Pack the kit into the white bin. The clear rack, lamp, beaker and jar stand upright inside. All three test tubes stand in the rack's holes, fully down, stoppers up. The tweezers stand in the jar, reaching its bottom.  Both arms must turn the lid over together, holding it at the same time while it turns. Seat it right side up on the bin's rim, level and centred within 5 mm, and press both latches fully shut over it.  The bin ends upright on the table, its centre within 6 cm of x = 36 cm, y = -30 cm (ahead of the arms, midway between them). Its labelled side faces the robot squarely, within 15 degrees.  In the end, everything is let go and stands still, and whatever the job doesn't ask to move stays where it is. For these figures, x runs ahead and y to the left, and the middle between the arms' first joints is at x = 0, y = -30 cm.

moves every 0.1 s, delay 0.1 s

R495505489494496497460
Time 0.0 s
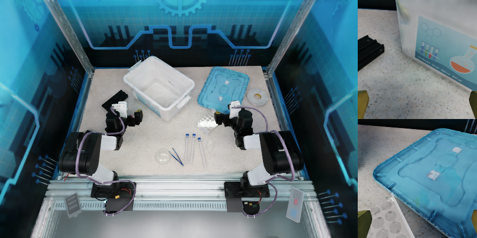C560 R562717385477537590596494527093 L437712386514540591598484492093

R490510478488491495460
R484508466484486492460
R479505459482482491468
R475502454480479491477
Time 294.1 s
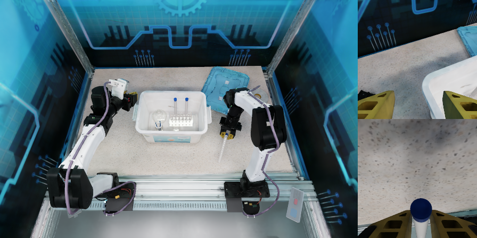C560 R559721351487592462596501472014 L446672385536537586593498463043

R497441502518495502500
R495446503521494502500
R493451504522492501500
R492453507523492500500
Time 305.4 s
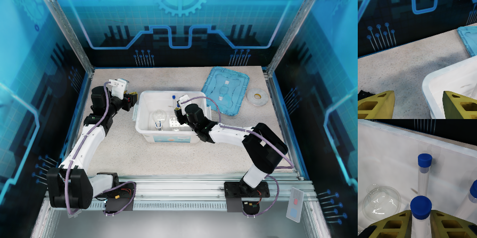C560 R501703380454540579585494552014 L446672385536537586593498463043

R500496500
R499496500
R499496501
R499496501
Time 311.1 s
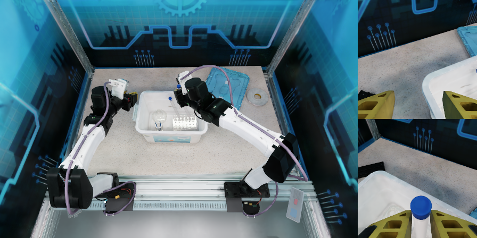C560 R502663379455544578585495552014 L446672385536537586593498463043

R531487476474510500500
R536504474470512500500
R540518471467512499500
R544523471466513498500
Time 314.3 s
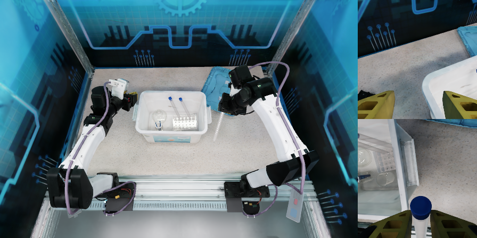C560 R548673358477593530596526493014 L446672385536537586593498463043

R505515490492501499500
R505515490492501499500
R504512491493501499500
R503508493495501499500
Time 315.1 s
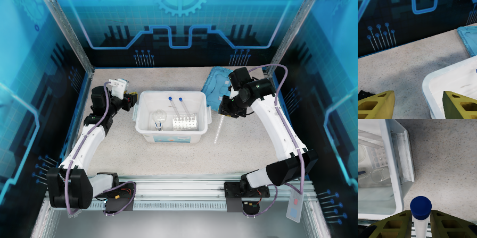C560 R548676356478594524596525490014 L446672385536537586593498463043

hold
hold
hold
R504514500496501498500
R508529499492503497500
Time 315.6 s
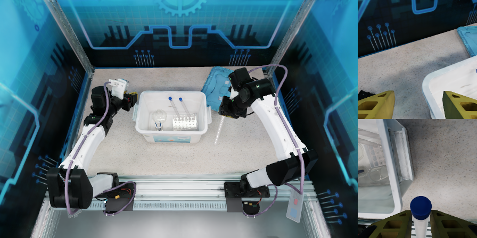C560 R549677356478595523596525490014 L446672385536537586593498463043

R512541499488504496500
R511544501487505496500
R509544505488504497500
R508545505488504497500
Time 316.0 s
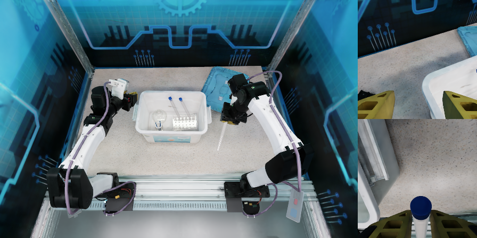C560 R553688353484598509597518482014 L446672385536537586593498463043

R505532506493503498500
R504532504492502498500
R505534501490502497500
R505532501490502497500
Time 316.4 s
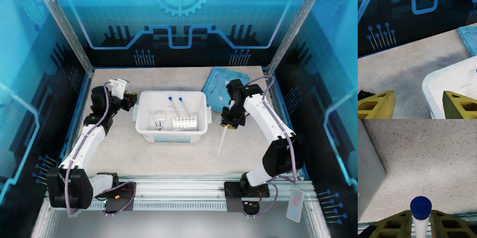C560 R555699353487599499597513478014 L446672385536537586593498463043

R505529499491502497500
R505523500493502498500
R505521499493502498500
R505522500493502498500
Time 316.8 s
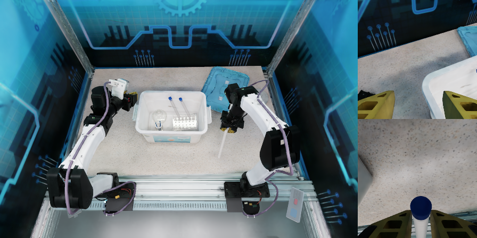C560 R557707352489599489596508475014 L446672385536537586593498463043

R504522499493502498500
R504522499493501498500
R503523503494502498500
R502524506496502498500
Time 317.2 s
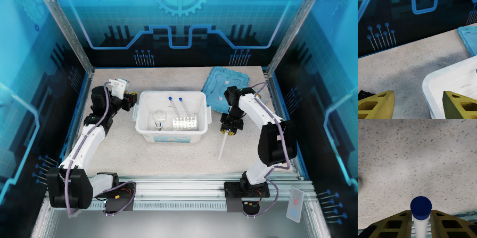C560 R558713352490598483596505473014 L446672385536537586593498463043

R501527508499501499500
R500529508
R501530506
R501529504
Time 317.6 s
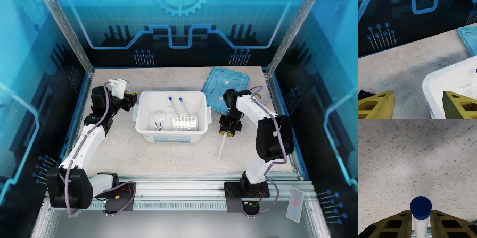C560 R558720353491598481596504472014 L446672385536537586593498463043

R501527502
R501526502
R501524502499501499500
R502521501498501499500
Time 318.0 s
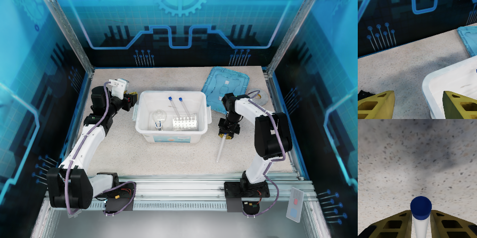C560 R558727353491598481596504472014 L446672385536537586593498463043

R502516501
R502514499498500499500
R502513497497500498500
R502513497497500498500
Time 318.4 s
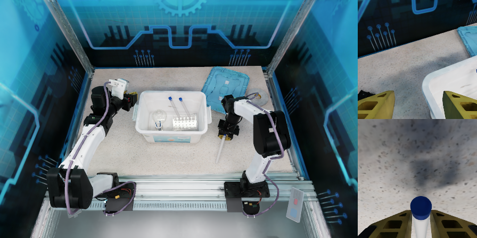C560 R558731353490598481596504471014 L446672385536537586593498463043

R502514496497500498500
R502514496497500498500
R503513495497500498500
R503512495496500498500
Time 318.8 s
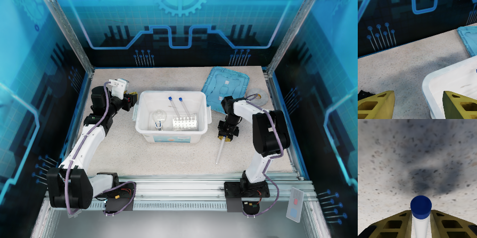C560 R558732352490597479596504471014 L446672385536537586593498463043

R503510496497500498500
R503509496497500497500
R503508497497500497500
R503508497497500498500
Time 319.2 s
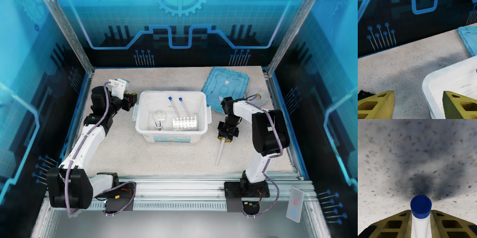C560 R558733352490597478596503471014 L446672385536537586593498463043

R503507497498500498514
R503507498498500498513
R503505498498500498508
R503503499
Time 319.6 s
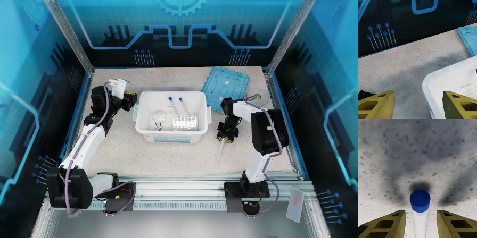C560 R558735351490597477596503471026 L446672385536537586593498463043

R502501500
hold
hold
hold
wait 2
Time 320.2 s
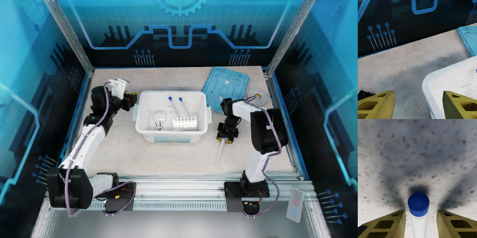C560 R558735351491597476596502471026 L446672385536537586593498463043

hold
hold
R503478489495500498500
R505458478490500497500
R504441482493500498500
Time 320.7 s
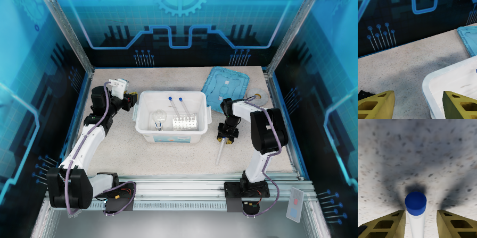C560 R559734350492596473596500471026 L446672385536537586593498463043

R502430490499500499500
R500436498505500500500
R499447502507500500500
R499467503506500500500
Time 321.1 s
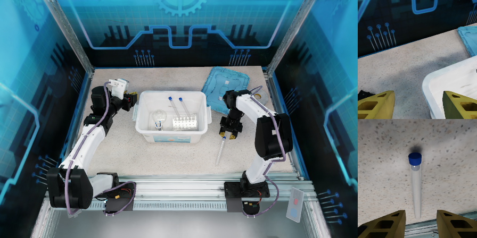C560 R559718350493597475596500470026 L446672385536537586593498463043

R498481507507499500500
R497493507507499501500
R496500509507499501500
R496505509507499502500
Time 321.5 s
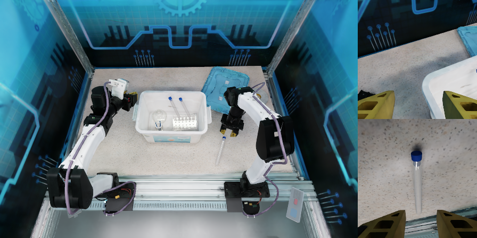C560 R559714352493597478595500470026 L446672385536537586593498463043

R496509507506499501500
R497513504504499501500
R497513503504499501500
R497511503503499501500
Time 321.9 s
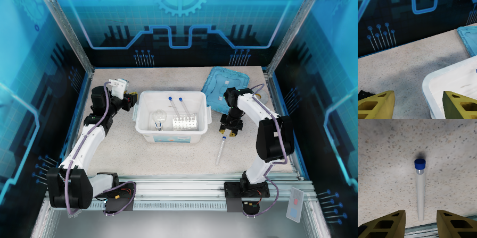C560 R559717353492598481595502470026 L446672385536537586593498463043

R498509500
R498507498500499500500
R499508495
R499507494498499500500
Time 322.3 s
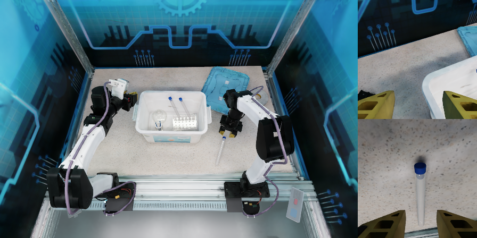C560 R559720353492598481595502470026 L446672385536537586593498463043

R499507493
R499505495
R499504497
R498503499
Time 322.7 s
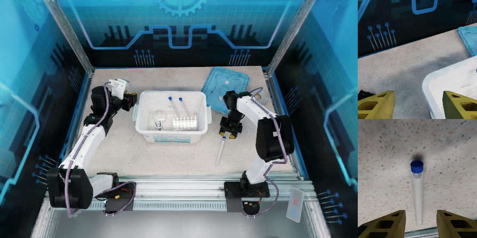C560 R559721351493598479595501470026 L446672385536537586593498463043

R498502499
R498502499
R498502499
R498502499
R498501499
hold
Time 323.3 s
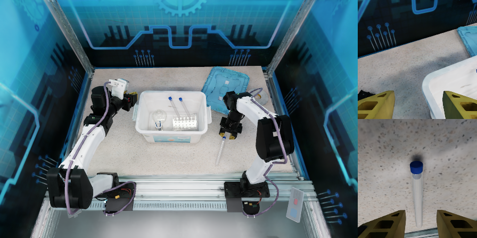C560 R559722351493598479595501470026 L446672385536537586593498463043

hold
hold
hold
hold
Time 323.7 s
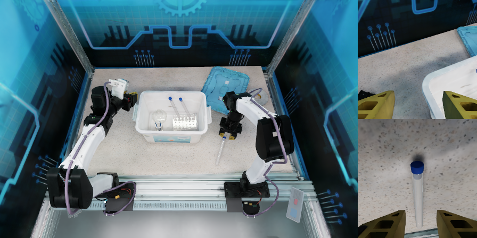C560 R559722351493598479595501470026 L446672385536537586593498463043

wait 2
R497507502497499503500
R493514504495498506500
R494523504492498507500
R494527505490499507500
R496525505490500507500
R499522505491501506500
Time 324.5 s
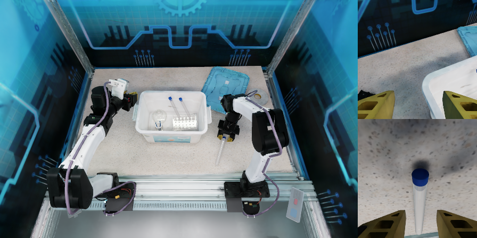C560 R558729350491595470596500473026 L446672385536537586593498463043

R500514507494502505500
R499509508496502504500
R499504509498502503500
R499501508499502503500
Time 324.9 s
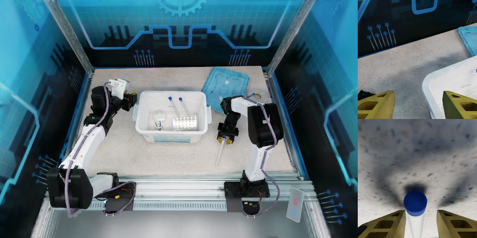C560 R559735350490592462596499473026 L446672385536537586593498463043

R499500507500502503500
R499499507500502503500
R499499507500502503500
R499499507500502503500
R499499507500502503495
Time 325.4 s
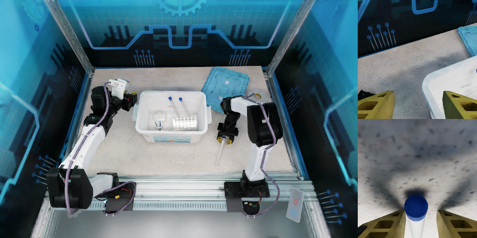C560 R559736350490592462596499473026 L446672385536537586593498463043

R499499506500502502495
R498499503499501502490
R499499500499500501490
R500499499499500501491
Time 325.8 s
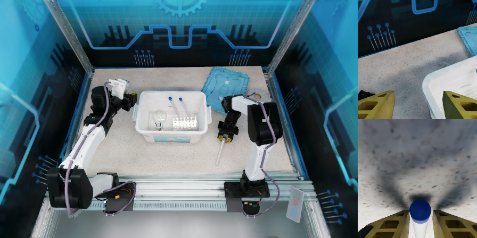C560 R558736352488592463596501471017 L446672385536537586593498463043

R500499498499500500493
R500499498499500500495
R500499497499500499495
R501494494497500499505
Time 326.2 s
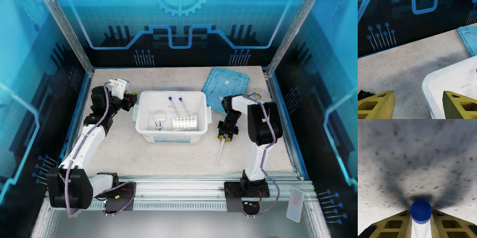C560 R558736352487592463596502471014 L446672385536537586593498463043

R502488491495500499500
R502480490495500499500
R502473491496500499500
R501471493
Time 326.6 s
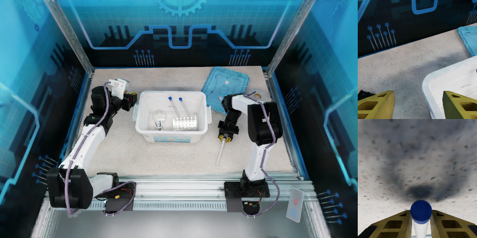C560 R559733351487591460596500471014 L446672385536537586593498463043

R501469496500500500500
R500472500503500500500
R499476503505500500500
R500482502504500500500
